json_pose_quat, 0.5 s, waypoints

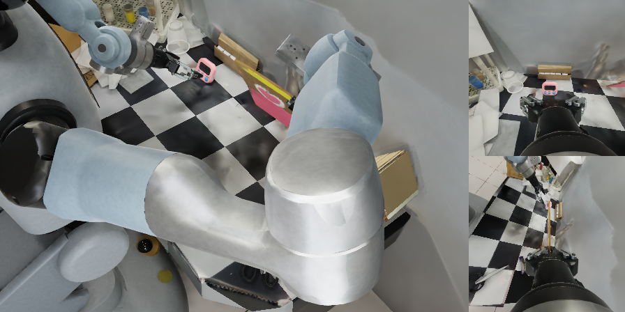R 491 -136 253, 30 49 -82, 90 15 42, 7. L 476 275 76, 76 9 -64, 12 -99 0, 102. Camera -29 -609 930, 38 50 -78, 81 -59 1
{"right": {"position": [0.491, -0.136, 0.253], "rotation": [0.032, -0.581, -0.756, -0.299], "gripper": 0.007}, "left": {"position": [0.476, 0.275, 0.076], "rotation": [0.024, -0.904, -0.054, -0.423], "gripper": 0.102}}

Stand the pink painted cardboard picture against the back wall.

{"right": {"position": [0.550, -0.110, 0.259], "rotation": [0.113, -0.667, -0.715, -0.176], "gripper": 0.000}, "left": {"gripper": 0.103}}
